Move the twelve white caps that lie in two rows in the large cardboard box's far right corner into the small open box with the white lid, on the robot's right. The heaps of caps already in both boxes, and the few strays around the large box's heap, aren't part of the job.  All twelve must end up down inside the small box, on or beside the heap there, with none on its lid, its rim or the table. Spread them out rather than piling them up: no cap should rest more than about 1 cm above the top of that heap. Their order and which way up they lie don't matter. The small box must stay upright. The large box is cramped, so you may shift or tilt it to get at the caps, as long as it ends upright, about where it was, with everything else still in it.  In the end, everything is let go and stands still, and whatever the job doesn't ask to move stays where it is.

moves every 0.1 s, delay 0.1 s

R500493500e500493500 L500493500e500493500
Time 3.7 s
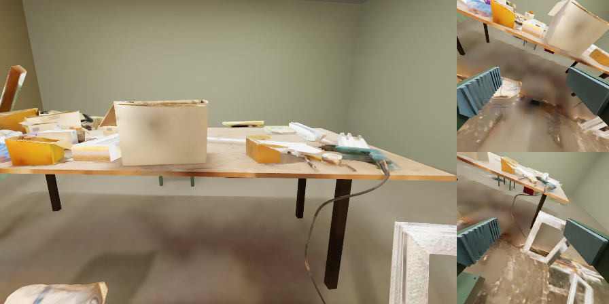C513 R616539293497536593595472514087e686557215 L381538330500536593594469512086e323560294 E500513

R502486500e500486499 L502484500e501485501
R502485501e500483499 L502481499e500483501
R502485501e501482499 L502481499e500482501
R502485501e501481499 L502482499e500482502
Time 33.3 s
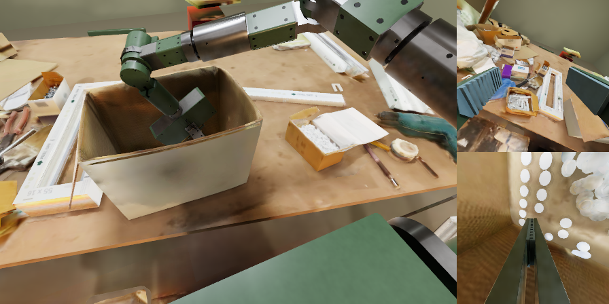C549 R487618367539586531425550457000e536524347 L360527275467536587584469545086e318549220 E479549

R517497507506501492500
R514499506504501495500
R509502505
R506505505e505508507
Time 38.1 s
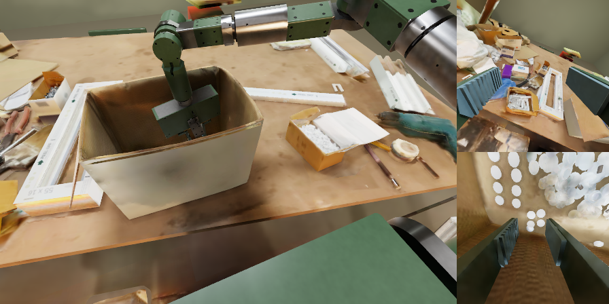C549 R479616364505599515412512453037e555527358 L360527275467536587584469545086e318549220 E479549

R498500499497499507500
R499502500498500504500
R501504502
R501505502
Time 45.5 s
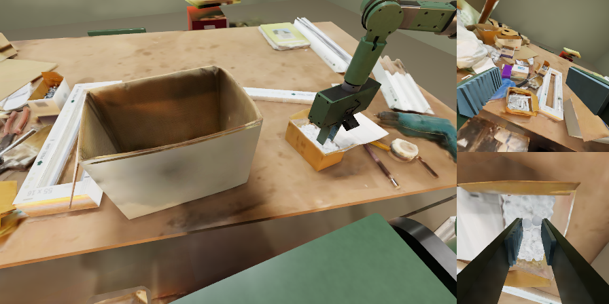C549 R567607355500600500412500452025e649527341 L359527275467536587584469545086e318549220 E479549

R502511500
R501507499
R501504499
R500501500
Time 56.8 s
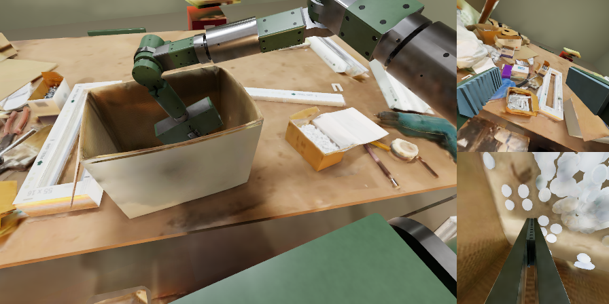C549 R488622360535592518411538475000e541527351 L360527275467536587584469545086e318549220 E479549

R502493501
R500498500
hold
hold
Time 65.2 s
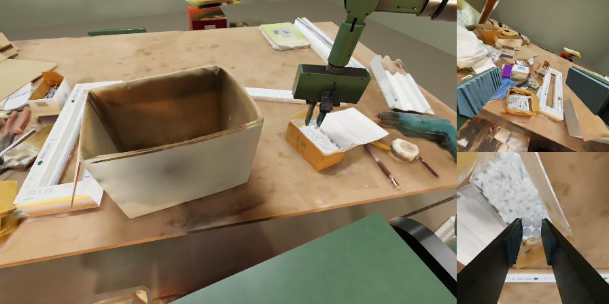C549 R561603368500600500401500510025e641521345 L359527275467536587584469545086e318549220 E479549

R502513500
R502516500
R502513500
R502510500
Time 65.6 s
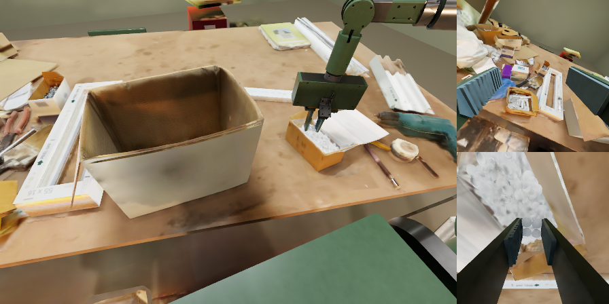C549 R562608368500600500401500510025e641523345 L359527275467536587584469545086e318549220 E479549

R501507500
R501504500
hold
hold
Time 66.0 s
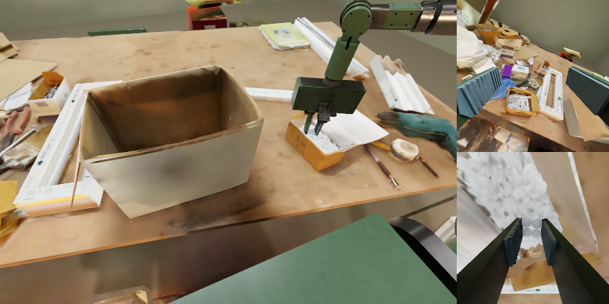C549 R562611368500600500401500510025e642524345 L359527275467536587584469545086e318549220 E479549

hold
hold
R500500500499500500510
R500500500499500500510
hold
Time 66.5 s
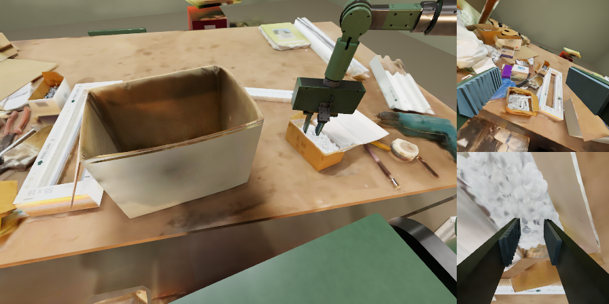C549 R563611369500600500401500510033e642524346 L359527275467536587584469545086e318549220 E479549

hold
hold
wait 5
R500494500500500500465
R500489500500500500465
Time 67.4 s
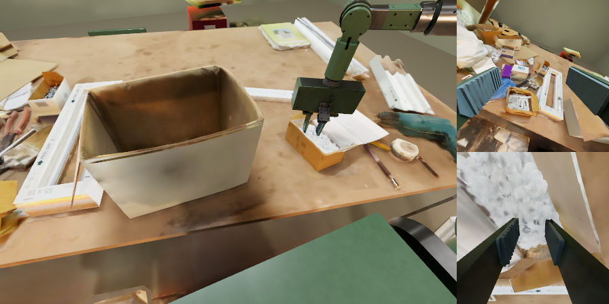C549 R563611368500600500401500510026e642524345 L359527275467536587584469545086e318549220 E479549

R498476500500500500482
R497465499
R491454499
R484446499
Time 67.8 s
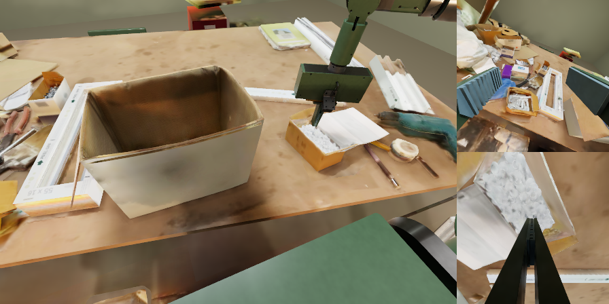C549 R562600368500600499401500511000e640520344 L359527275467536587584469545086e318549220 E479549

R473445498501499499500
R466448497
R460453496501498499500
R456457495501497498500
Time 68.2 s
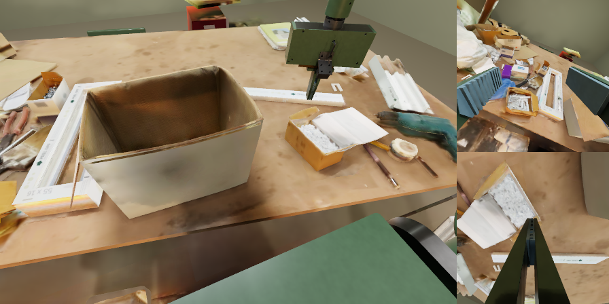C549 R550577367501600500400501509000e629509345 L359527275467536587584469545086e318549220 E479549

R452462491501497497500e447469502
R451466488501496496500e444471499
R448470487501495495500
R448476486501494494500
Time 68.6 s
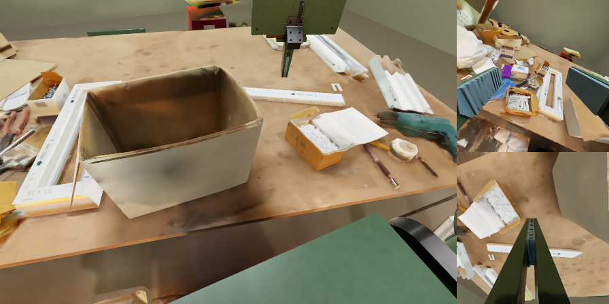C549 R529561363505600501400505504000e606497346 L359527275467536587584469545086e318549220 E479549

R448482484502493493500
R450488483502492492500
R453503483502491492500
R457516484502491492500
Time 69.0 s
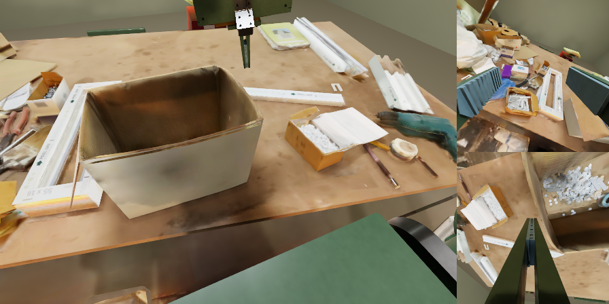C549 R508554356515599505401516494000e579492344 L360527275467536587584469545086e318549220 E479549

R464528485502490490500
R467535487502489489500
R480537492502489488500
R494537497502489488500
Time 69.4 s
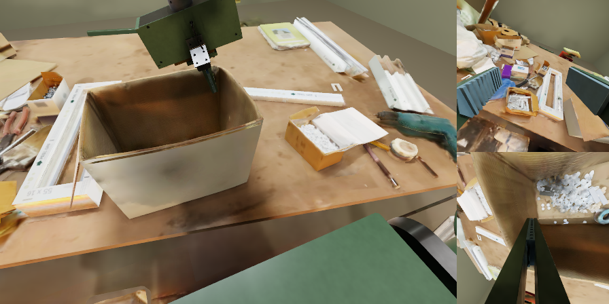C549 R493567351529595511407530480000e556496341 L360527275467536587584469545086e318549220 E479549

R504539501503488488500
R511542503503487487500e481513499
R513546505502488488500
R513549505502489489500
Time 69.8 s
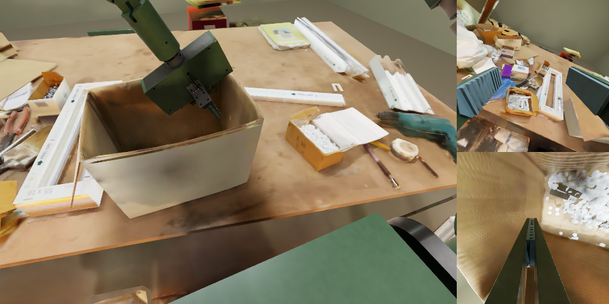C549 R496584352543588522419548466000e545503341 L360527275467536587584469545086e318549220 E479549

R510551505502491491500
R506552506502493493500
R505544506501496496500
R504537505
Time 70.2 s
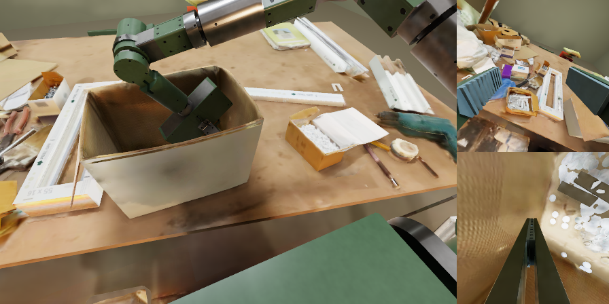C549 R500606355550581530431559458000e539513344 L360527275467536587584469545086e318549220 E479549

R503528503
R503522503
R502514502
R501508501
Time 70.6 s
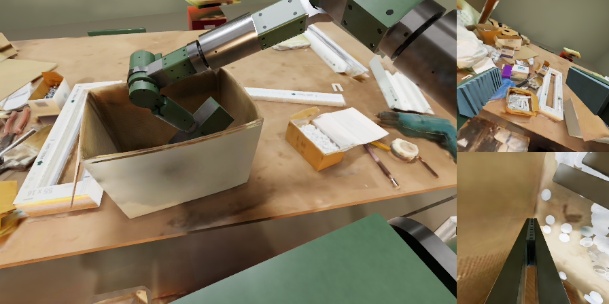C549 R501617356551581530431559458000e537520346 L360527275467536587584469545086e318549220 E479549

R500504500e500508504
Re501506503
hold
hold
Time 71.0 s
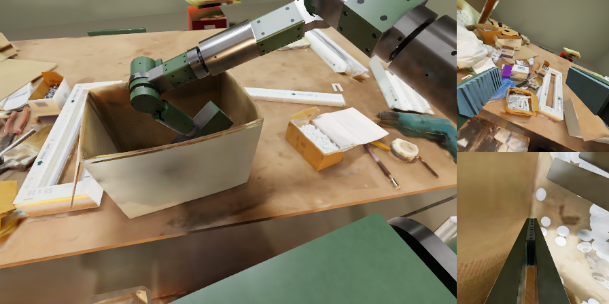C549 R501619356550581531431559457000e537523347 L360527275467536587584469545086e318549220 E479549

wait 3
R501502502
R503506504500499499500
R502506503
R501504501
R500502500
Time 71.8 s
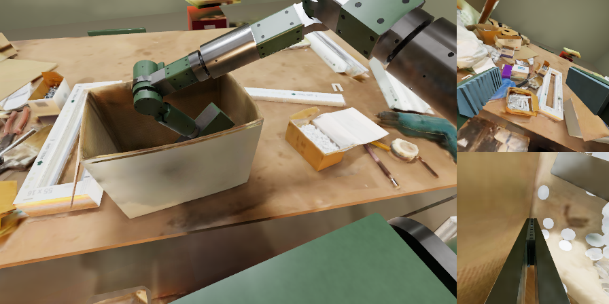C549 R502621357551580531432560457000e537524348 L360527275467536587584469545086e318549220 E479549

R499501499
R498500499499500502500e505505505
R497500498498500503500e507504506
R496500498498500503500
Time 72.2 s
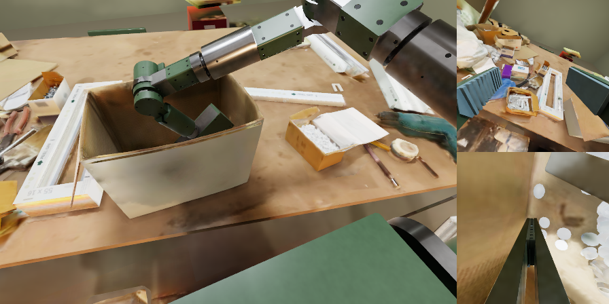C549 R501622357549581531431558456000e538525349 L360527275467536587584469545086e318549220 E479549

R496499498498499503500
R496499498498499502500
R497500498499499502500
R498500498
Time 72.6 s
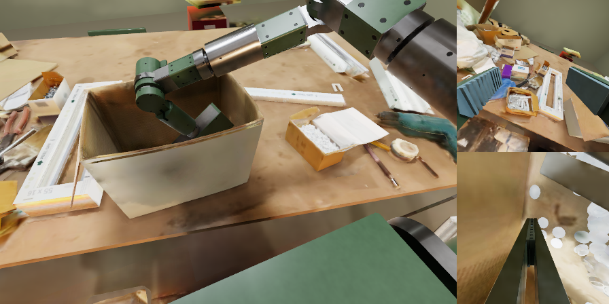C549 R500622356546584529430555454000e540525350 L360527275467536587584469545086e318549220 E479549

hold
R502494501
R503489502
R502492502
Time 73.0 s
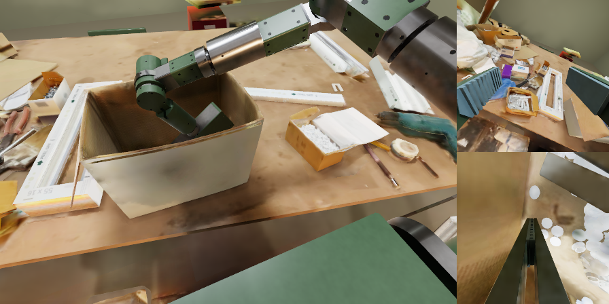C549 R500621356545584529429554454000e540524350 L360527275467536587584469545086e318549220 E479549

R500497500
R500500500
Re501504502
hold
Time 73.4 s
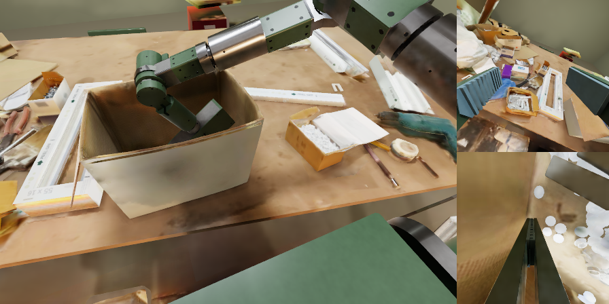C549 R500619356545584529429553454000e541523350 L360527275467536587584469545086e318549220 E479549

hold
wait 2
R498496499500502500540
R497492498500503501540
R493491498502508504536
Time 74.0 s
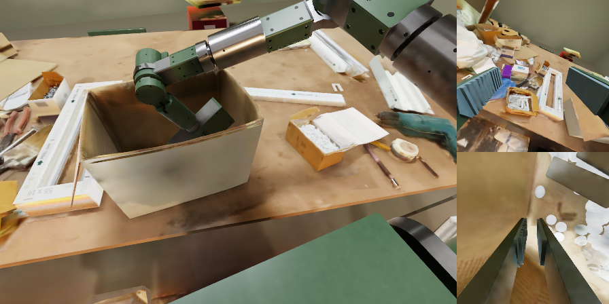C549 R500618356545585528428553455024e541523350 L360527275467536587584469545086e318549220 E479549

R490491497503514506516
R491494497504520507500
R493498498504525509500
R495500498504526510500
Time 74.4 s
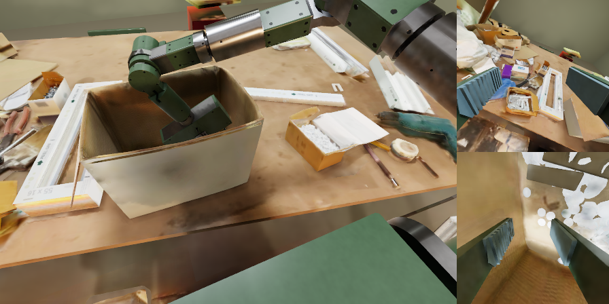C549 R496615355543588521415547478049e542523350 L360527275467536587584469545086e318549220 E479549

R497501499505526510500
R497500500505526510500
R498500500505526510500
R500500500505526511500
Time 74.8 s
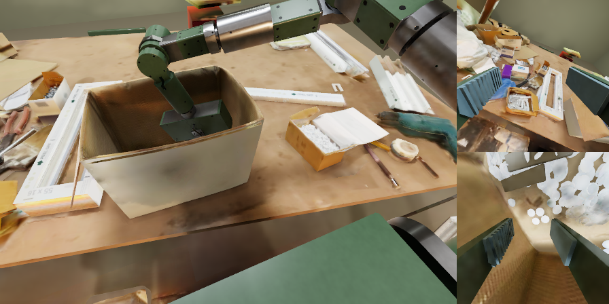C549 R494616354536593512408533519049e547522353 L360527275467536587584469545086e318549220 E479549

R502500500505526511500
R504500501505526510500
R504500501504526510500
R505500502504524510500
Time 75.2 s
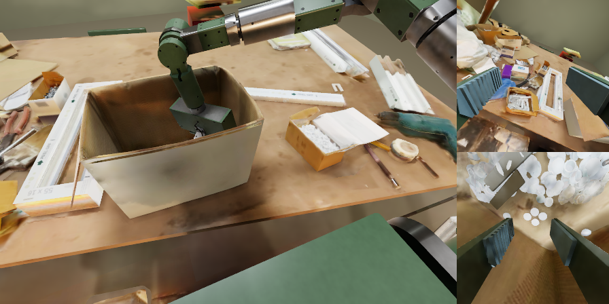C549 R494616354523597506419516557049e556520356 L360527275467536587584469545086e318549220 E479549

R505500503504523509500e522488502
R504501503504518507500e516489500
R503501504503514505500
R502503503501508503500
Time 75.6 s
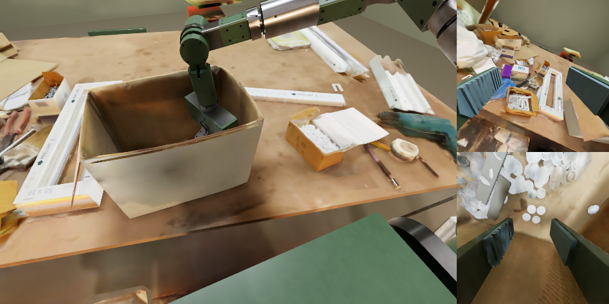C549 R496617355513599506440503580049e564516357 L360527275467536587584469545086e318549220 E479549

R501506503501503502500
R500507502
R500506501
R500503500
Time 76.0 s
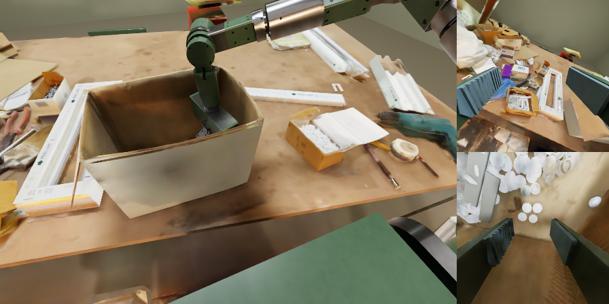C549 R496619356511599507444500583049e566517357 L360527275467536587584469545086e318549220 E479549

hold
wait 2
R500504501
R500507501500499499500
R501507500
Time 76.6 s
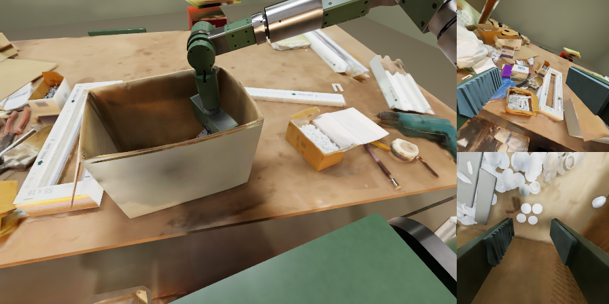C549 R496620356511599507445500583049e566518358 L360527275467536587584469545086e318549220 E479549

R501507500
R500504500
hold
hold
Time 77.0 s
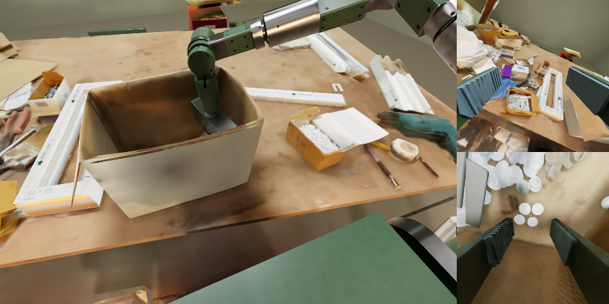C549 R497623357511599507444501583049e565519358 L360527275467536587584469545086e318549220 E479549

hold
R500499500501500500483
R500498499501500499483
R500498499500500499495
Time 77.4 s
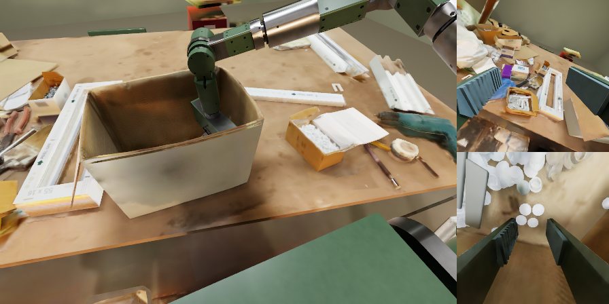C549 R496623356511599507444500583036e565519358 L360527275467536587584469545086e318549220 E479549

hold
R497499498498500504500
R494499496495500507500
R493500495494500509500
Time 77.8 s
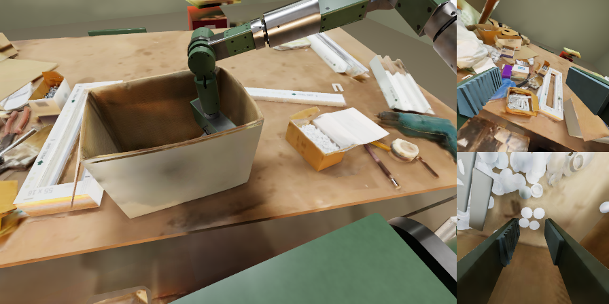C549 R495622355509599505444501583034e566519359 L360527275467536587584469545086e318549220 E479549

R492500495494500510500
R496502498496500506500
R499504500
R500503499
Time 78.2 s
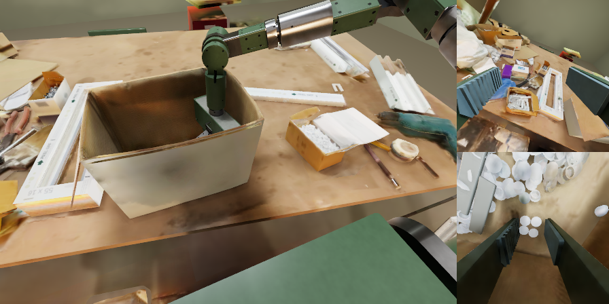C549 R493623354498600498444501583034e573522361 L360527275467536587584469545086e318549220 E479549

hold
hold
hold
R500499500500500500488
R500500500500500500488
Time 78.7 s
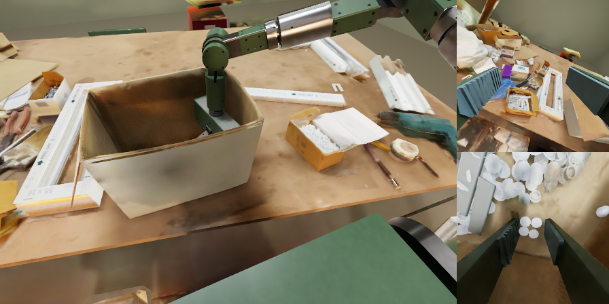C549 R493623354498600498444500583030e573523361 L360527275467536587584469545086e318549220 E479549

hold
hold
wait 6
R500494499
R500489499
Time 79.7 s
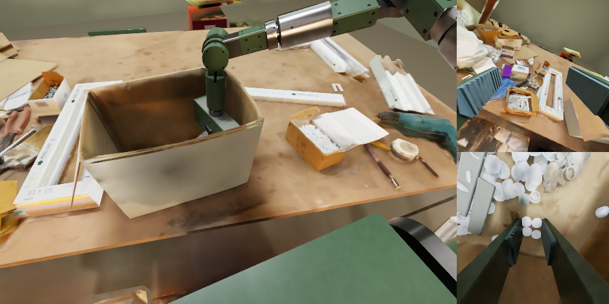C549 R493623354498600498444500583025e573522361 L360527275467536587584469545086e318549220 E479549

R501478498
R501468497501500499500
R499455497
R498446496
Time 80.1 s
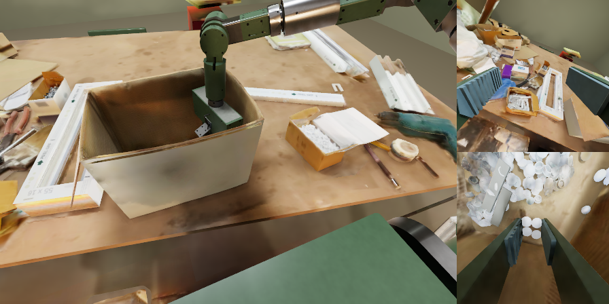C549 R493613353499600498444501583025e574517359 L360527275467536587584469545086e318549220 E479549

R498442496
R497440496501500499500
R501439496e503468481
R505440496
